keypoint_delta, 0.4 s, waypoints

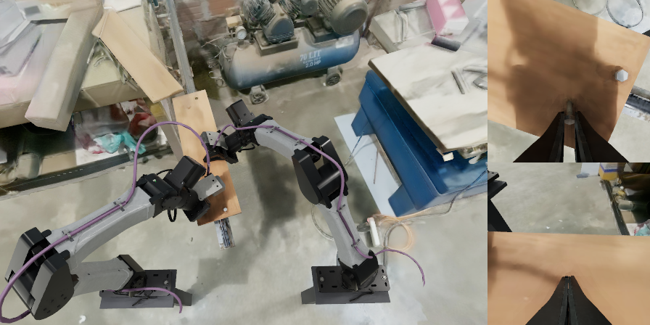R -133 811 451, -82 51 -26, -30 -1 95, 0. L -132 801 294, 30 93 21, 58 -1 -81, 9. Camera 1625, -2 88 47, 100 2 0

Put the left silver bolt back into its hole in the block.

L526493518445516473456516458
